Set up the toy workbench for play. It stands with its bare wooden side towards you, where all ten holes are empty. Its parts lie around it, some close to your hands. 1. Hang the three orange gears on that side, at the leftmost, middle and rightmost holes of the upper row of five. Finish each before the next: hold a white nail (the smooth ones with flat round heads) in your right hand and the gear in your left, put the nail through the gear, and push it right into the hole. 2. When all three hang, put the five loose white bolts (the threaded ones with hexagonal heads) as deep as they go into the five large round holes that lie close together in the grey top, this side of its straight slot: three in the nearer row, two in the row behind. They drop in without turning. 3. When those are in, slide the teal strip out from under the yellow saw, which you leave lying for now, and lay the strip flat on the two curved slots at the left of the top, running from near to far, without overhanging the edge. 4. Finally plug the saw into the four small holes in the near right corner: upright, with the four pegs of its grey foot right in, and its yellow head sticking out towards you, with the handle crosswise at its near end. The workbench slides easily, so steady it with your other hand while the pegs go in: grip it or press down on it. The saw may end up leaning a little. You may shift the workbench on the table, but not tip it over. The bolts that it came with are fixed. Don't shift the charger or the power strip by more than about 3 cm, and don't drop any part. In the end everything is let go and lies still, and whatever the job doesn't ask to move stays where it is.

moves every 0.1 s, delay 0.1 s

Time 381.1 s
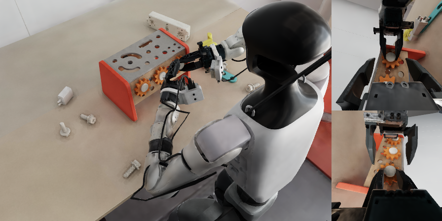C551 R509665428405522478477403499025e582626425 L512664425526496596525597497071e498667334

L497503499
L497503499
L497503499
L497502499
L498502499
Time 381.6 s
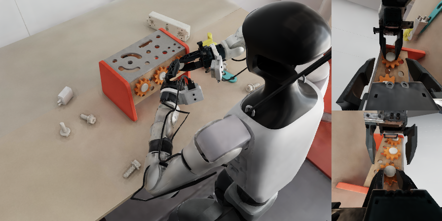C551 R509665429405523478477403499025e582626425 L511664424526496597525597497071e498667334

L499501499
L499501500
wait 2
R500500500500501500514
R500500500500501500513
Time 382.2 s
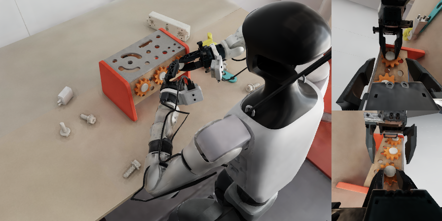C551 R509665429405523478477403498027e582626425 L511665424526496597525597497071e498667334

R500500500500500500510
hold
hold
hold
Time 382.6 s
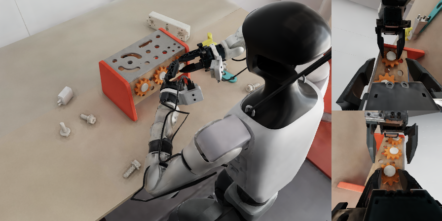C551 R509665429405524478476403498037e582626425 L511665424526497597525597497071e498667334

R505500493
R511500487
R510501486
R507504489500499500485
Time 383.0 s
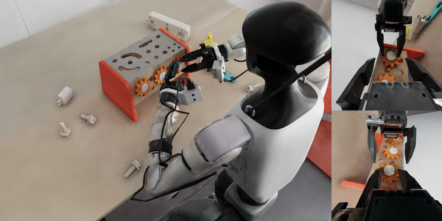C551 R511665427405523480477403498037e584625425 L511665424526497597525597497071e498667334

R505505494500499500485
R506506496499499500477
R507508496499499500484
R504505498499499500492
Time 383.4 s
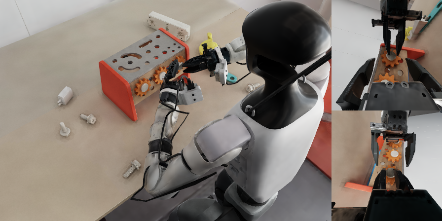C551 R512666426405523479477403498008e585625425 L511665424526497597525597497071e498667334

R501501500
R498499502
R497498502
R496496503
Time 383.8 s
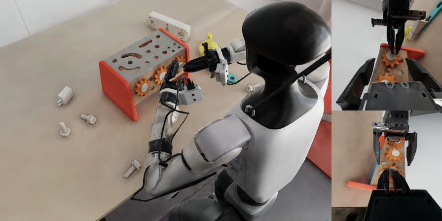C551 R512667427405523479477403498006e585625425 L511665424526497597525597497071e498667334

R495495503
R495494503
R495494503
R496496502
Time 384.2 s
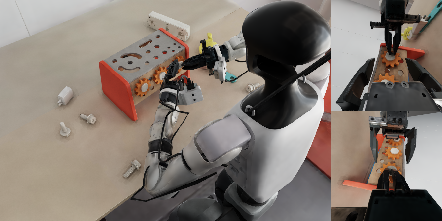C551 R511665429405523479477403498006e584625425 L511665424526497597525597497071e498667334

R497497500
R498497500
R499497500
R499498500
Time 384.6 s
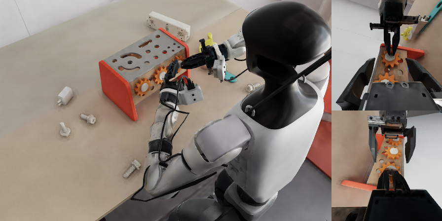C551 R511665429405524478476403498006e585624425 L511665424526497597525597497071e498667332

R499498500
R499498500
R498497499
R499498500
R499498500
R499497500
R499498499
R499498500
R510497497500503498500 L501499485497499500500
R522497494500505496500 L501499470494498500500
R527498491499506495500 L503495464494498499500
R522508494498508491508 L495492471491496499493
R517512501499511488508 L485493476486493498493
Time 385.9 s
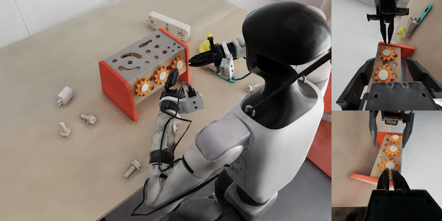C551 R518664429405529487471404499009e592621423 L510665414522506597526596488069e497664324

R513515508499514487511 L478495478482491498491
R512516511499515486507 L476497478481491497494
R512517511499516485510 L475498478481491497492
R513516511499516485507 L475500478481490497495
